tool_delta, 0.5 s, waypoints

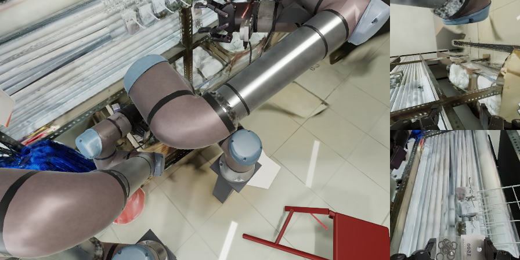R 12 421 603, -93 22 30, -16 -97 20, 67. L -137 664 492, 53 31 79, -31 94 -16, 59. Camera 1160, 0 88 47, 100 0 0

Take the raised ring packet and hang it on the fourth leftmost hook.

R499507513500500500461 L500500500500500500501
